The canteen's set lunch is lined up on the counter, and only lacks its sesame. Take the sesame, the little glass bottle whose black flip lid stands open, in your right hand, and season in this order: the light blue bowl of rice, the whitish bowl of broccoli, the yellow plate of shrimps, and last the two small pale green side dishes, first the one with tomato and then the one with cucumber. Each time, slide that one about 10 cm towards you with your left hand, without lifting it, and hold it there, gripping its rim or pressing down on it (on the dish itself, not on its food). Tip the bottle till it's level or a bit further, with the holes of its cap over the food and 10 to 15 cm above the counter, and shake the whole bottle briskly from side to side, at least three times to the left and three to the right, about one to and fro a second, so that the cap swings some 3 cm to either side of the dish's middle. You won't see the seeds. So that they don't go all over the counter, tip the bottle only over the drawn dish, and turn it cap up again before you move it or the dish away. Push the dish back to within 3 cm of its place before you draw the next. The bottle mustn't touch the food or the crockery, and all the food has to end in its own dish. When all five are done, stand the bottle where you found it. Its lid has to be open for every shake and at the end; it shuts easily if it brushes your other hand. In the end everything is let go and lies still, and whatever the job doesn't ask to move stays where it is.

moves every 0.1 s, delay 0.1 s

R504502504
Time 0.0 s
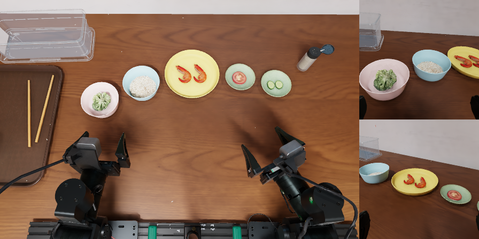C571 R552651294455511589589498545094 L456655296510520598599489492093

R508503508499500499500
R524511525497500498500
R535518538496499496500
R545536547490497496495
R545535550490493497495
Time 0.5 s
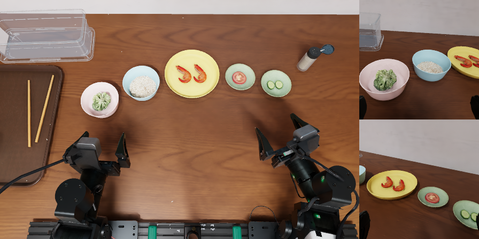C571 R564653306464513592593497537093 L456655296510520598599489492093

R549521557495493497495
R552512562500493496500
R554511563502494496500
R556513563503496496500
R557515562502497498500
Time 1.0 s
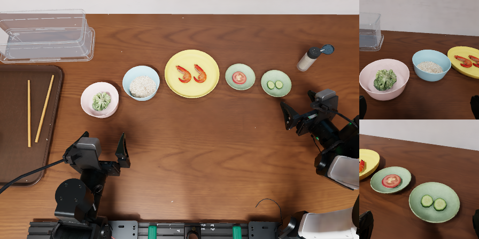C571 R588668331463526589592502538088 L456655296510520598599489492093

R558517562
R551513554502498500500
R544510546
R528505529502498500500
R517502518
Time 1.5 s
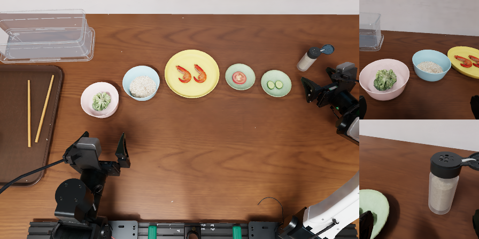C571 R610677355463527589593503538088 L456655296510520598599489492093

R508499508
R505498504
R503498502
R504498502
R504498502
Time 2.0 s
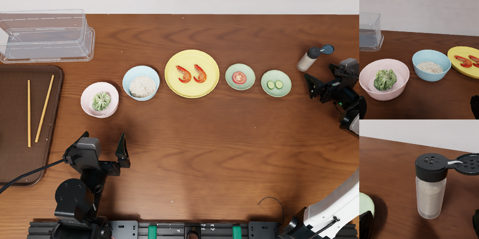C571 R612677357462527589592503538088 L456655296510520598599489492093

R504498502
R503499502
hold
hold
hold
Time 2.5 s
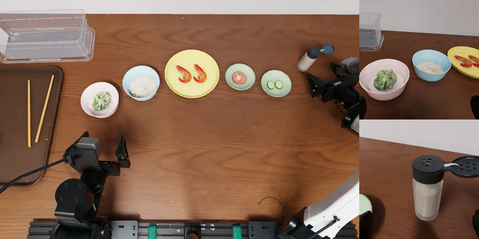C571 R613677358461526589592502539088 L456655296510520598599489492093

hold
hold
R499503504
R498505507
R495511517
R491515526
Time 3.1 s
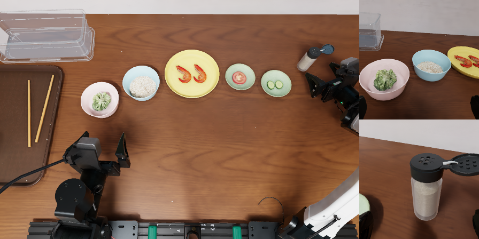C571 R613678359461526588592502540088 L456655296510520598599489492093

R488517534500501500481
R483518537499502501481
R485515535500502501491
R487512531500503501500
R491508524499503501500
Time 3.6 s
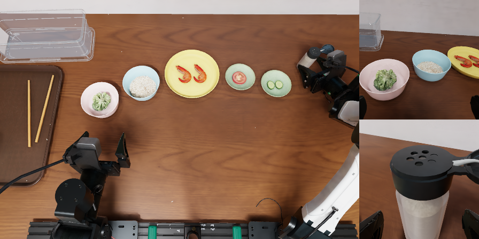C571 R609686371460525588591501541069 L456655296510520598599489492093

R492504519499503501500
R493501513
R494502509
R494503506499502501460
R494502505499502501460
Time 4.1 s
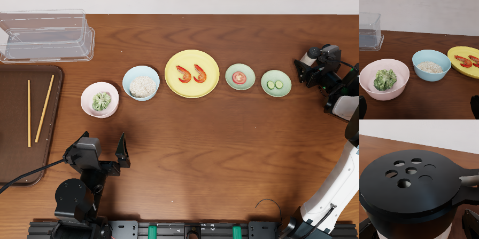C571 R608687376461525589592501540058 L456655296510520598599489492093

R494501505499501501460
R493501505499501501464
R493501505499501501464
R494501504499501501464
R496501502
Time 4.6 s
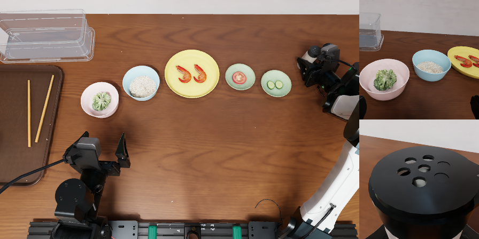C571 R608687377462526589592502539037 L456655296510520598599489492093

hold
hold
hold
R500495499 L501502503498502504500
R500489499 L502504506495504508500
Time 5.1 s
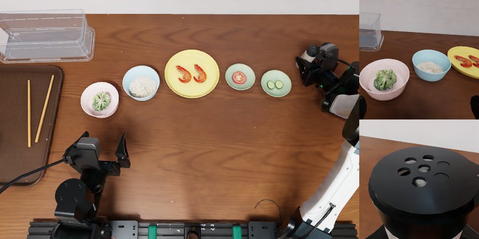C571 R607687377462526589592502539037 L456655296510520598599489492093

R500468499 L508512519486514522495
R500447499 L514515530480524535495
R494430499503498498490 L521516539477538543495
R489415500507495496490 L526517544477549545495
R464425493508487496490 L527514548483558539495
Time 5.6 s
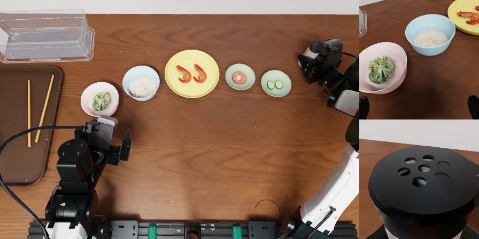C571 R606680376462531587592508538037 L457665306517554582594515470087

R443441487509480497490 L527512550486564532495
R419459479507472498490 L527512550492566521495
R406472471505468499490 L527509553497567511495
R403473468506466498490 L524508546501559502495
R405469467509465498490 L522506541505551495495
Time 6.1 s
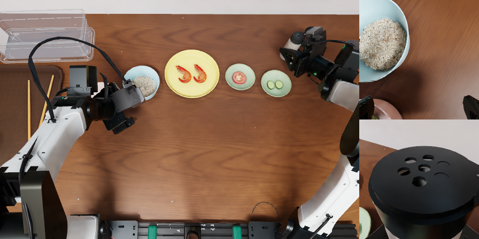C571 R580668372441530575580509560037 L465677324540585533540516410079

R408466468510465499490 L517500529508537493495
R409467466510465500490 L513497520509525493495
R410467466510466500490 L509494510507514494495
R411463469513466501490 L506494507504508495495
R413457474515466502490 L505496505502504495495
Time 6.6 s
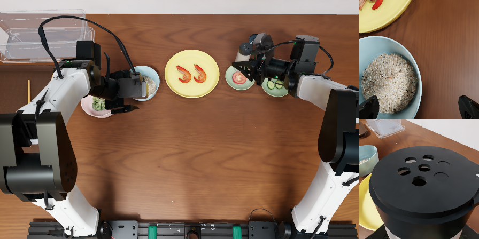C571 R541668360415532542548514587037 L469679332553583518504519402070

R415458475514466504490 L504497505501503496495
R428466477513470504490 L503498504501502496495
R440477479510474505490 L503498505501501496495
R464486485508482504490 L502498503500501497495
R480487491507488504490 L502498502500500498495
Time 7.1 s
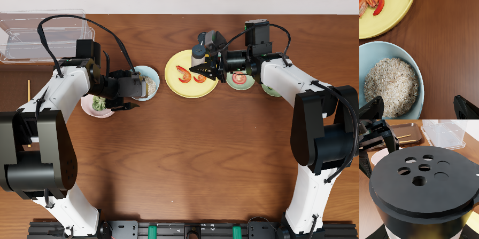C571 R508660350405529509512508599037 L470678333555582518502520402062

R493486495507493504490 L501498502501500499495
R498485497506495505490 L500500500500500499495
R499486496505495505490 L500500499499500500495
R499487496504495504490 L500501499500500500495
R499487496503495504490 L500501500500500500495
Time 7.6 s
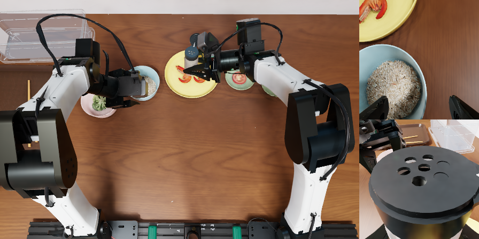C571 R505660350404529506508506600037 L470678334556581518502520402053

R499487496504495504490 L500501499500500500495
R500489497503496504490 L500501499500500500495
R500492497502498502490 L500501499499500500495
R501494499 L500501499499500500495
R501496500 L500501500500500500495
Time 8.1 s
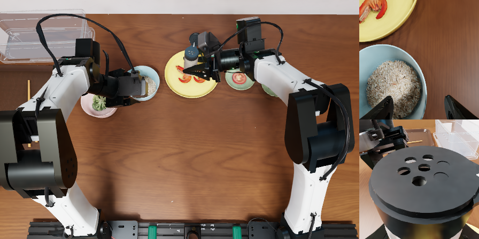C571 R504658348403526502503504600037 L470678334556581518502520402045

R501496501 L500500500500500500495
R501496501 L500500499500500500495
R501496501 L500500499500500500495
R501496501
R501496501
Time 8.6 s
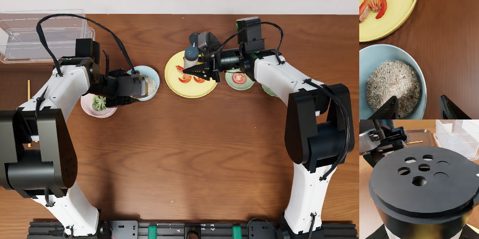C571 R504657348403525502503503600037 L470678334556581518502520402036

R501497501
R501497501
R501497501
R500497500
R500497500
R501497501
R501497500
R500497500
R500498500
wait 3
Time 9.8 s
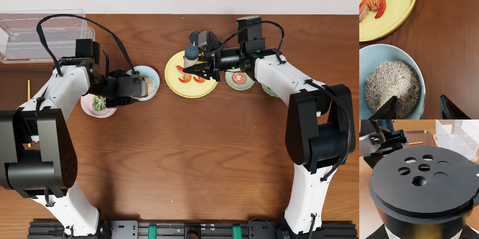C571 R504656348403525503503503600037 L470678333557581517502520402036

hold
L502503502
L505507503
L506511504
L507515504
L506518503
L507519501497499500500
L507516500497499500500
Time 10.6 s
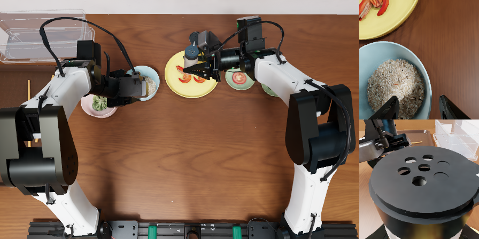C571 R504656348403526503503503600037 L470681335556580520502522403036

L507513500
L507510500
L506509499
L506508499
L506507499
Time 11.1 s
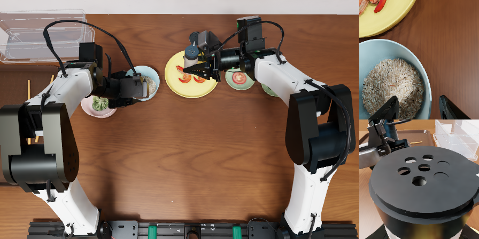C571 R504656348403526503503503600037 L471683335556580519503522402036

L506507500
L506507500
L505506500
L502503500
hold
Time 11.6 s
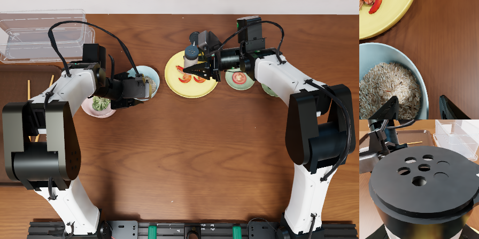C571 R504656348403526503503503600037 L472684335557580518502520402036

hold
L499501497500500501495
L499502494500501501495
L500501494500501501495
L500498497501501500495
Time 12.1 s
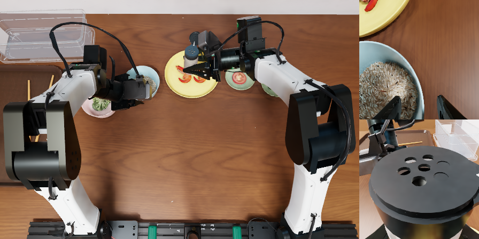C571 R504656348403526503503503600037 L472686334556581517503519402031

L500496500502501500495
L500496500502501500495
L500496500502501500495
L500496500502501500495
L500495500502501500495
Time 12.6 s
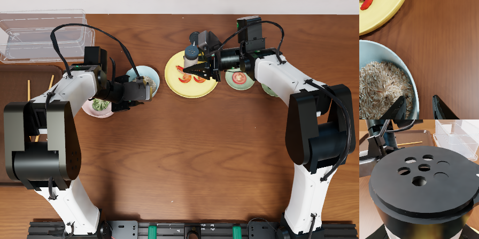C571 R504656348403526503503503600037 L472686333556581516503518402023

L500495501502501500495
L500495501502500500495
L500495501502500500495
L500495500501500500495
L500496501501500500495
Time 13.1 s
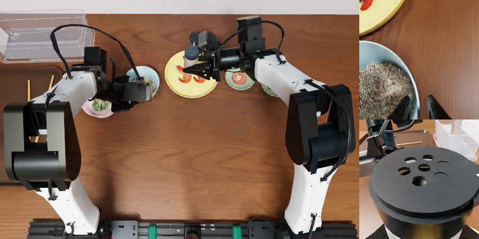C571 R504656348403526503503503600037 L472686333556581517503519402014

L500497501501500500495
L500498500501500500495
L500498500500500500495
L500500500500500500495
L500500501500500500495
